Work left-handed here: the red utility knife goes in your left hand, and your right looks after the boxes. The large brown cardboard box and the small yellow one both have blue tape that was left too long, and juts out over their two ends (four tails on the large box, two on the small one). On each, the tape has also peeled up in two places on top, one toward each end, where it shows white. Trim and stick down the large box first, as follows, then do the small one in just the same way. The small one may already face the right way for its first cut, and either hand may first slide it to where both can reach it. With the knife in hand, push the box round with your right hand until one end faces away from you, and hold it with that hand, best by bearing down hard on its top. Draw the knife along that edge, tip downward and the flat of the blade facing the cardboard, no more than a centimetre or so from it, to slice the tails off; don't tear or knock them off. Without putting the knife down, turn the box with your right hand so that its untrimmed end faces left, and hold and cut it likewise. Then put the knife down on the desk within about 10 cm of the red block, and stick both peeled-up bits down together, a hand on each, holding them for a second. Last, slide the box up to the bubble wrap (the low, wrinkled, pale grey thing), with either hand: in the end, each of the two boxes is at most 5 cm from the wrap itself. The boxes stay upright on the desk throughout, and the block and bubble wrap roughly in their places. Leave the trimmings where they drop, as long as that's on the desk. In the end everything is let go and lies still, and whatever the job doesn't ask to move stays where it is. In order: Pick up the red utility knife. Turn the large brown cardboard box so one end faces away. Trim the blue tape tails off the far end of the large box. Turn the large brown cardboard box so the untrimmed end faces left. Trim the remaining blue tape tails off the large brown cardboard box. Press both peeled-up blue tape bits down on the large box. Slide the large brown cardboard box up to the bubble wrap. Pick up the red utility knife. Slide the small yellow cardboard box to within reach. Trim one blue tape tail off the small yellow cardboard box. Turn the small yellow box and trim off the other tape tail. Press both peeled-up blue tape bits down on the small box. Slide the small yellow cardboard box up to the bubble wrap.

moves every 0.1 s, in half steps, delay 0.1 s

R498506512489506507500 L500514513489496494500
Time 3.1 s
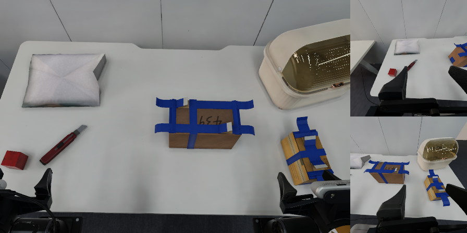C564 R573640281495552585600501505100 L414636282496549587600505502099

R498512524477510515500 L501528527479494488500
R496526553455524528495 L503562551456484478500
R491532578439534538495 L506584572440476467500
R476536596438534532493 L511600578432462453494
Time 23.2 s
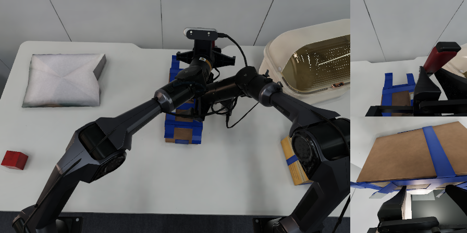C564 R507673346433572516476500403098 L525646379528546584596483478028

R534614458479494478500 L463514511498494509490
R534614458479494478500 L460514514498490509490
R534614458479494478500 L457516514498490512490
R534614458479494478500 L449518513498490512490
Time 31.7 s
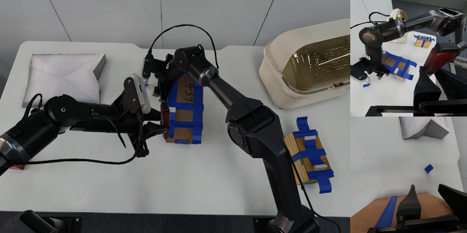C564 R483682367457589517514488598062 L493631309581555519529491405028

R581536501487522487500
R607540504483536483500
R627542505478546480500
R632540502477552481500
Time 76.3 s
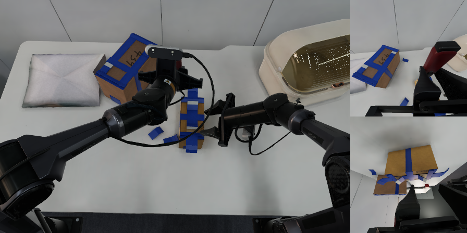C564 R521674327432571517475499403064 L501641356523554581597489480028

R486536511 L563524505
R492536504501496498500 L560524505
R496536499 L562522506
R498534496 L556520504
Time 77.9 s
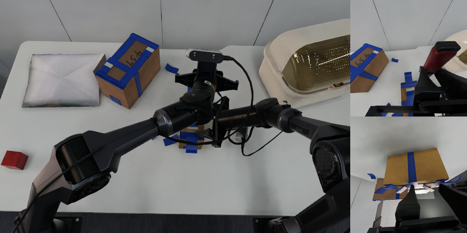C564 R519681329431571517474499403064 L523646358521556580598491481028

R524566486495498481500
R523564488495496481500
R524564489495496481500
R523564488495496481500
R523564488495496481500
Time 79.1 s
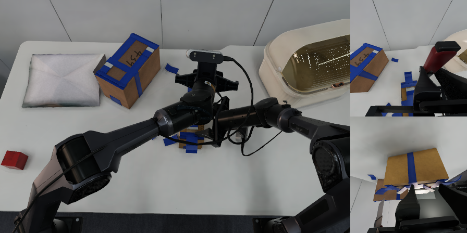C564 R519681329432571517473497404064 L523647358521556580598491481028

R516556490491486485500 L498556524
R516554490493486487500 L494560521
R516554490493488487500 L483548517
R516554487493488487500 L476536514
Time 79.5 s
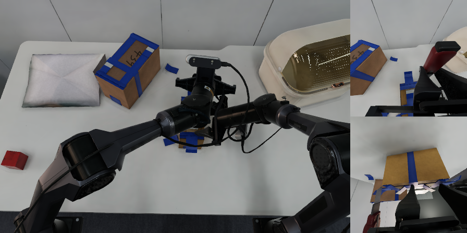C564 R519681330431571513477496403064 L523654360522555580598490480028

R517552485496490486500 L466530514499496502490
R517552483494492488500 L463514514500496503490
R517552483494492488500 L462502518502494504490
R517552483493492487500 L464494519503492505490
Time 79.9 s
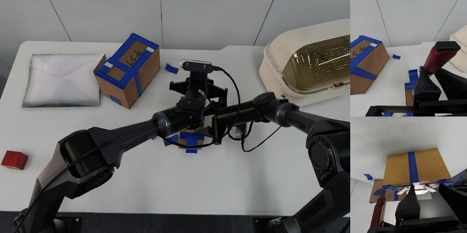C564 R519682330431572512479496402064 L519660361520557580598492482028

R517552483493494487500 L459496519504492508490
R517552483493494487500 L450498521502490510490
R517552483493494487500 L440498521502490510490
R517552483493494487500 L432498520504490508490
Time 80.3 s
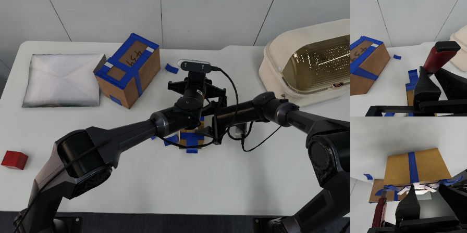C564 R519682330431572512479497402064 L517660361519556580598493482028

R517552483493494487500 L432496517503492505490
R517552483492494488500 L442490515503494503490
R518552484493496487500 L450478511503498497490
R517552483493494487500 L458468507
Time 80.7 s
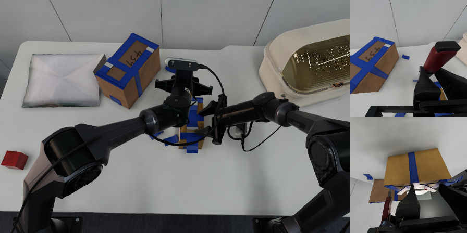C564 R519682330432572512479497402064 L506661363513557581599498486028

R517552483493494487500 L463454504501504493490
R518552484494494488500 L466446504501506493490
R518552484492496488500 L475454503501506493490
R517552483493494487500 L477460502501504493490
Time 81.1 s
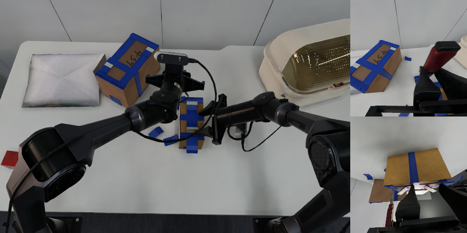C564 R519682330432572512479497402064 L501654364516556581599495484028

R517552483493494487500 L480468502499504494490
R517552483493494489500 L483472502
R517552483492494488500 L486474501498504496490
R517552483493494487500 L487478503
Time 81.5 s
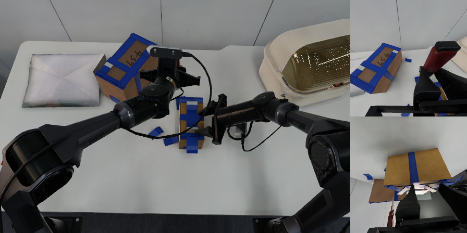C564 R519682330432572512479497402064 L498649364518556581598493483028

R517552483492494488500 L490484502
R517552483492494488500 L490484502501502496490
R517552483494494488500 L489482504
R515552481494494488500 L489478504
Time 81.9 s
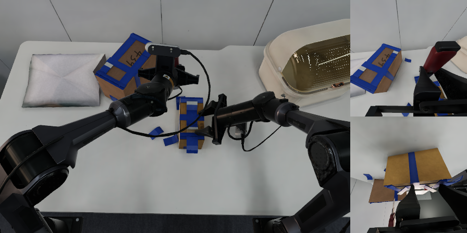C564 R519682331432572512479497402064 L498647363520556580598491481028

R517552483493494487500 L492482504
R517552483493494487500 L493488502
R517552483492496488500 L495490503
R517552483492496488500 L495492503
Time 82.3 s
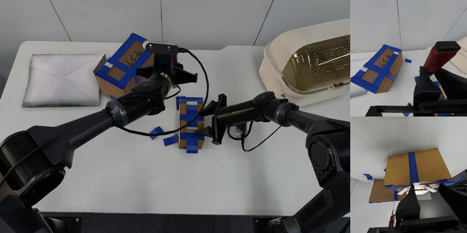C564 R519682331432572512480497402064 L497646363520556580598491481028

R517552483492494488500 L495492503
R517552483492494488500 L496492505
R517552483492496488500 L497494503
R517552483493494489500 L499496502
R515552481493494487500
R517552483493494487500
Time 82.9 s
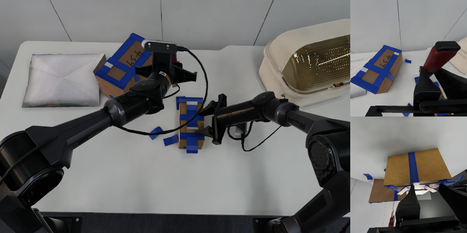C564 R519682331432572512480497402064 L496645364521556580598490481028

R517552483492496488500
R517552483492496488500
R514546483493494489500 L497498495497504503490
R511540483493494492500 L493496487495506506490
R505528484494494495500 L487492472490514512490
R499514486496492499500 L481490459486518517490
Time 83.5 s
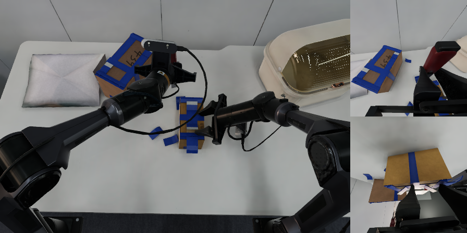C564 R519682331432572512480497402064 L496644362522557579597492479028

R499496486497492500500 L477488448482526522490
R497478487496492502500 L473490442480530522490
R498462490503484497500 L471494438480536522490
R500448497511476493500 L472498436481540521490
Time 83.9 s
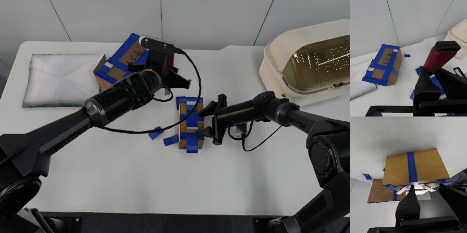C564 R519681330432572510481496402064 L493640354528566570593498464028

R497452510528454481507 L476500431482546516490
R493462518541436471507 L479502431483548512490
R488474521550416461511 L481504431485550506490
R488486524556404453508 L487506430486552501490
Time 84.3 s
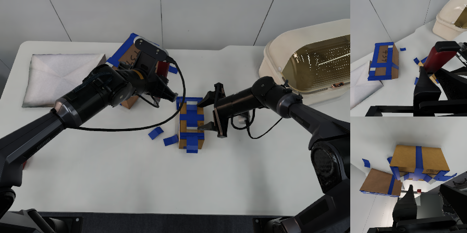C564 R518673333437578507505513401071 L488639344539574555581500442028

R490500525554398446511 L488508429490552497490
R491510527553398440508 L491508428492554491490
R493518531549398437510 L491508428497552485490
R494524533547398432507 L493508430501550480490
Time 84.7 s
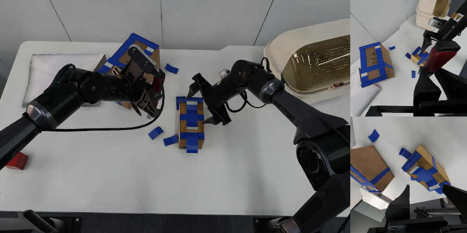C564 R516671339459591506561532428085 L485639334554575537561495421028

R495528535541402430510 L494508434506544474490
R498530534538408431507 L496506435508540471490
R500526528527428445506 L499504448507530475490
R502520523520446457500 L503500458505522478490
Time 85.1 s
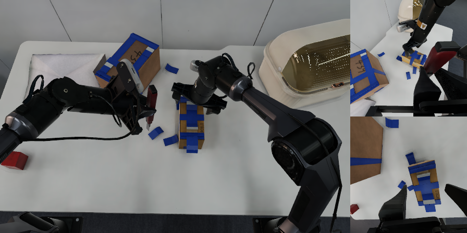C564 R514675344488598513596515477097 L483640324571565526541492409028

R506512515510470472500 L505498475501514486490
R505506509505484484500 L507498482498508493490
R503504505502492491500 L507498488495506496490
R502502504499494494500 L506500489495504496490
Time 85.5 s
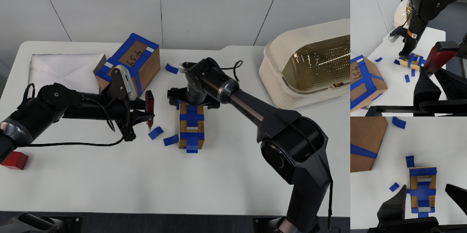C564 R514676346498598518600504493099 L483639321577559524535493406028

R500502503499494494500 L504502488494504498490
R500504503501494496500 L506502489494504498490
L505502491494502498490
L505502494
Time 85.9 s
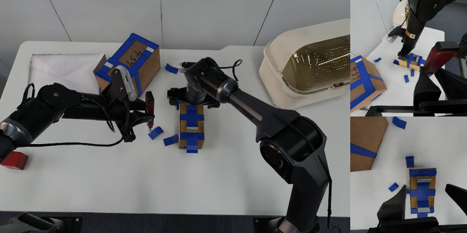C564 R514677346499598518600502495099 L483639321577559523534492406028

L503502497
hold
hold
hold
hold
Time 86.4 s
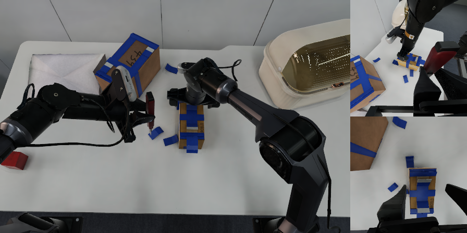C564 R514677346499598518600502496099 L483639320578559522533491406028

R501508498496500499500
R500516497493500499500
R500534497490498500500
R500548497487500500500
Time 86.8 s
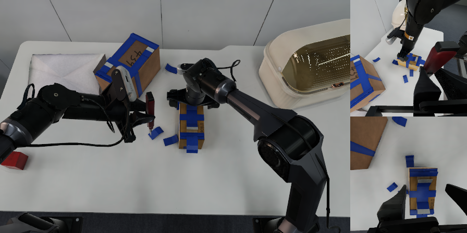C564 R514679346500599516600500497099 L483639320578559522534491406028

R498558499486500501500
R499562502487502503500
R501546506492502504500
R498532509496504505500
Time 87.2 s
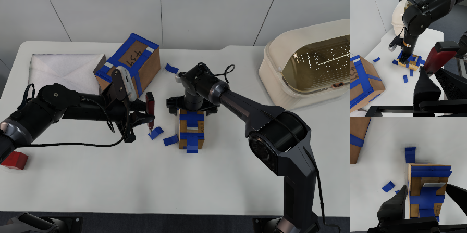C564 R514689343502600508600498499099 L483639320578559522534491406028

R497516510501504506489
R497506510501504506489
R498500509502504504494
R499500507
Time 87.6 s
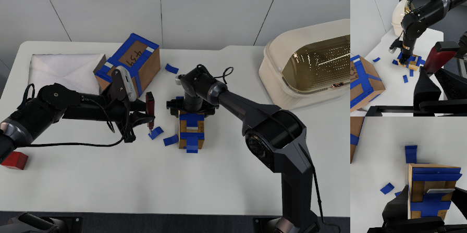C564 R514692344502600506600498499089 L483639320578559522534491406028

R499500507
R499498507502504504500
R499500507502504504484
R501500506500504503484
R508502499499512502483
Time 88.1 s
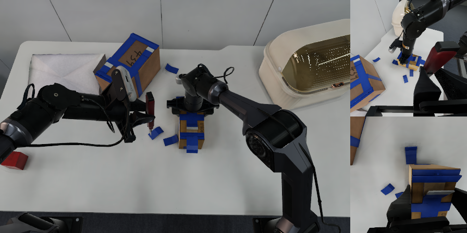C564 R514692344501600507600499498080 L483639320578559522534491406028

R518504497499522502485
R535506492497542500484
R548510485496558499484
R559510478496568499490
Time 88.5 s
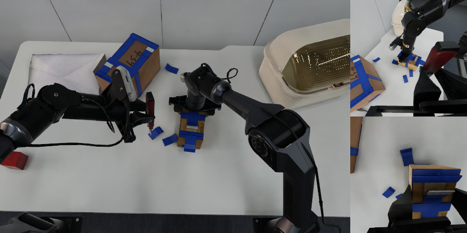C564 R516691345500600508599501484078 L483639320578559522534491406028

R564512472495572496490
R565512468494572495490 L504500501
R565510468494572495490 L512502502
R565510465494572495490 L532506502
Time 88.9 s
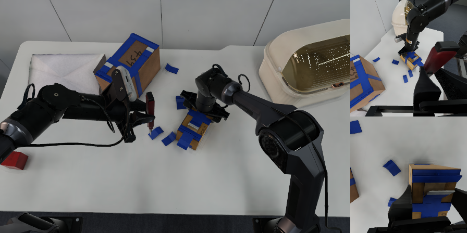C564 R524691343501600508584503445078 L483639320578559522534490406028

R565510465494572495490 L550506505
R563510463494574495490 L569506510
R563510463493574497490 L580504516
R560510461493570497490 L584502517504496498490
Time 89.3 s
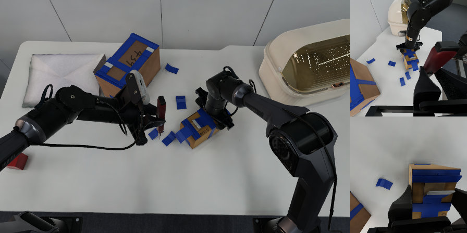C564 R533691340504600506554503416078 L491643319578560519532488406028

R557512458491566495490 L587502516504496498490
R546516460489552494490 L587500516505496497490
R537524458488538493490 L587500516505496497490
R528530459485520493490 L581500514507496498490
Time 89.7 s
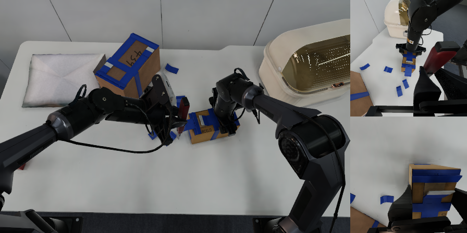C564 R539691337505600504522503402078 L505646320577561519532488406028

R524538455482508491490 L574498514506496499490
R522540454479502491490 L554494513506498499490
R522540454479502491490 L537492512507498498490
R522540454479500491490 L520488511507498498490
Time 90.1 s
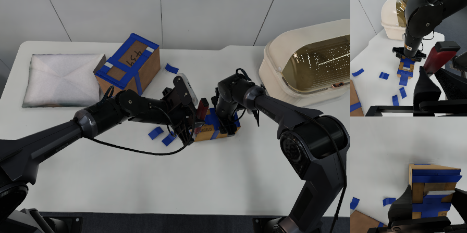C564 R540691337505600505517504401078 L516648321577561519533487406028

R522540454479500491490 L511486509508498499490
R522540454480500489490 L508484509507498498490
R522540454480502489490 L507484508507498498490
R522540454479502491490 L507484508508500499490
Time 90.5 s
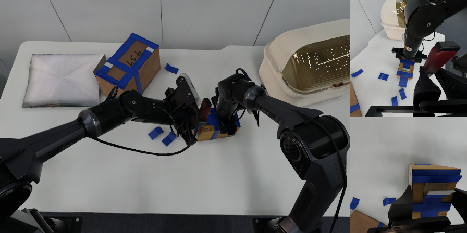C564 R540691337505600505516504401078 L517648321577561519534487407028

R522540454479500491490 L505486509508500499490
R522540454480500489490 L505488507507500498490
R522538454480500489490 L502492504
R522538454479500491490 L502496501
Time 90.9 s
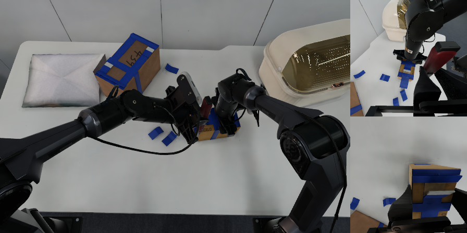C564 R540691337505600505516504401078 L518647322577560521534489407028

R522540454479500491490
R522540454480500489490
R522540454480500489490
R522540454479500491490
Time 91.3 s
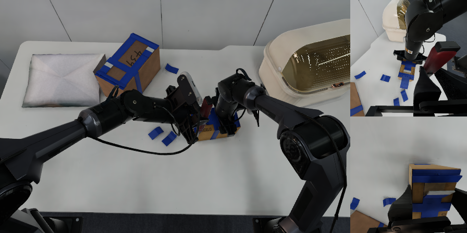C564 R540691337505600505516504401078 L518647322577560521534490406028

R522542454479500491490 L496504505
R522546451478500490490 L494510511500502500490
R523554446478500490490 L489526520500504500490
R521564442475500490490 L486544524499506502490
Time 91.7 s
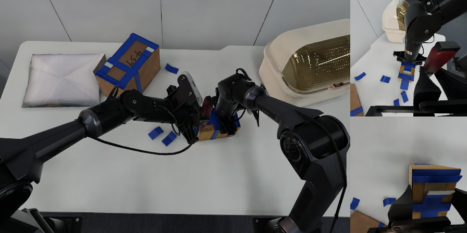C564 R540691337505600505516504401078 L519647322578559521533491406028

R521570440473500489490 L487554523497506503490
R523574436470500489490 L489560514496506502490
R522576435470500489490 L489552514496504502490
R522574435470498489490 L490542515496504502490
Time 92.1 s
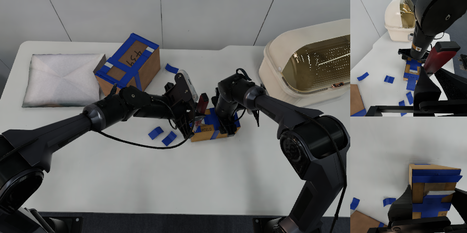C564 R540691337505600505516504401078 L517653328578559522532493406028

R523570436473500489490 L489526520497502503490
R523568436473498489490 L487518526500500503490
R523568436473498489490 L487506528503496503490
R523570436472498487490 L484502533507494503490
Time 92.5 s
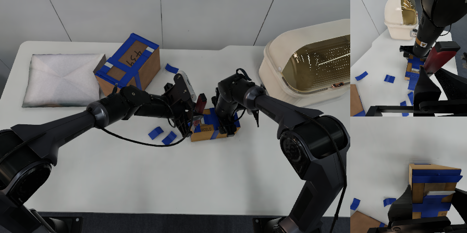C564 R540691337505600505515504401078 L516657330578559521532492406028

R523570436470498489490 L481502539510494503490
R523568436472496490490 L480500550510492503490
R523568436473496489490 L478500559510492503490
R523568436473496489490 L479502558506494502490
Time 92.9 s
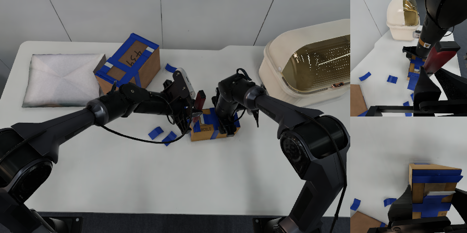C564 R540691337504600505514504401078 L515656334578559524533494406028

R523568436472496487490 L480506553505496504490
R523570436472496487490 L484506546
R523568436472496487490 L481496539497502503490
R523568436473496489490 L481486533494504501490
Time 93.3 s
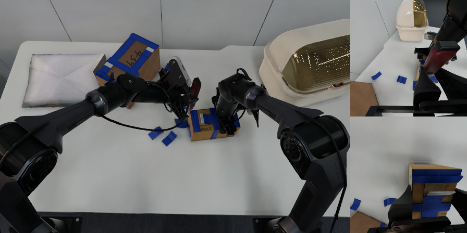C564 R539691337504600505514504401078 L513656344576558530537499407028

R523568436473496489490 L478474524490508500490
R523568436473496489490 L478468518488508498490
R523568436472496487490 L480474509489508501490
R523570436472496487490 L481482505489506501490
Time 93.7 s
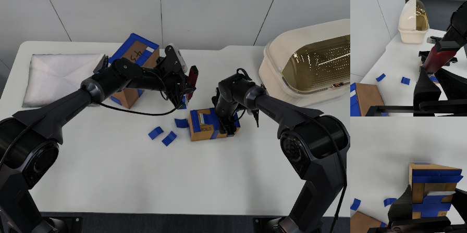C564 R539691337504600505514504401078 L510650350577557527534497406028

R523568436472496487490 L482488503489506501490
R523568436473496489490 L483492502490506502490
R523568436473496489490 L486494501492504501490
R523568436473496489490 L486494501492504501490
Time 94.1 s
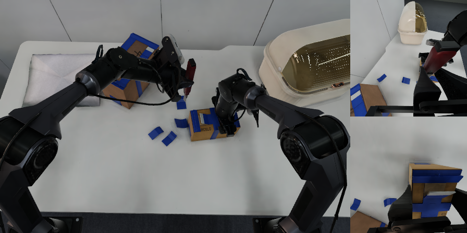C564 R539691337504600505514504401078 L509646351578558523532495405028

R523568436472496487490 L487500500493502502490
R523570436472496487490 L487500500493502502490
R523568436472496487490 L486498501493502502490
R523568436473496489490 L487496503493502502490
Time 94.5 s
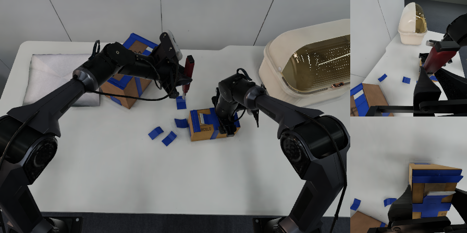C564 R539691337504600505514504401078 L508644352579558522531493405028

R523568436473496489490 L490500500493502502490
R523568436472496487490 L490508500493502502490
R523568436472496487490 L491510498493502502490
R523568436472496487490 L491510498493502502490
